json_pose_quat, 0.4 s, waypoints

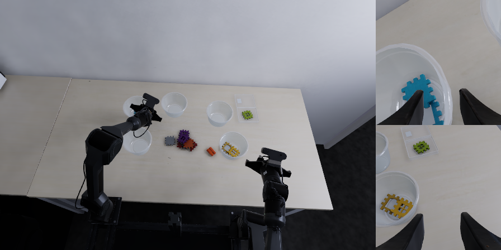R 226 -340 217, 74 -13 -66, -17 -99 0, 36. L 492 207 78, 66 16 -74, -19 -91 -36, 37. Camera -129 -45 1052, 50 3 -87, 10 -99 2
{"right": {"position": [0.226, -0.340, 0.217], "rotation": [0.035, 0.908, -0.079, 0.410], "gripper": 0.036}, "left": {"position": [0.492, 0.207, 0.078], "rotation": [0.142, -0.919, 0.154, -0.333], "gripper": 0.037}}

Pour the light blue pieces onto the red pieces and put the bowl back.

{"right": {"gripper": 0.037}, "left": {"position": [0.499, 0.205, 0.073], "rotation": [0.139, -0.918, 0.158, -0.336], "gripper": 0.005}}
